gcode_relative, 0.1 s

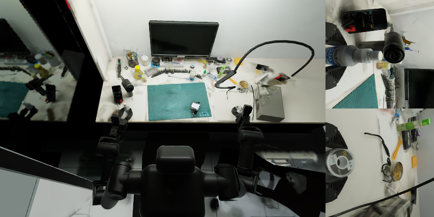R 554 -505 29, 80 -16 -58, -19 -98 0, 54. L 517 305 69, 92 -12 -37, -14 -99 0, 38. Camera -98 38 1277, 46 1 -89, 2 -100 0

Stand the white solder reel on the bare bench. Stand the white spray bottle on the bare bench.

T1 G91 G1 X0.5 Y0.2 Z0.1 A0.0 B0.0 C0.0 S13.6
T2 G91 G1 X0.4 Y0.3 Z0.4 A0.0 B0.0 C0.0 S0.0
